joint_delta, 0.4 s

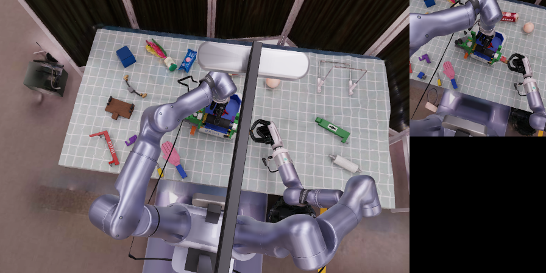R joints 33 -89 7 -99 -61 63 30, 378 -111 131, 17 98 9, 98 -16 -8, 4, tips -24 96 103, -45 103 130, -41 79 80, -55 82 68, -71 77 58. L joints -105 -94 -24 -36 71 -64 -31, 394 19 138, -72 -13 -68, 70 -11 -71, 39, tips 11 98 125, 30 126 150, 33 77 94, 46 80 80, 63 78 73. Camera 20 15 1177, 28 4 -96, 14 -99 0

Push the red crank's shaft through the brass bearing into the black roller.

R503496502497504502494499m500500500 L500500500500500500500507t500500500i500500500l500500500
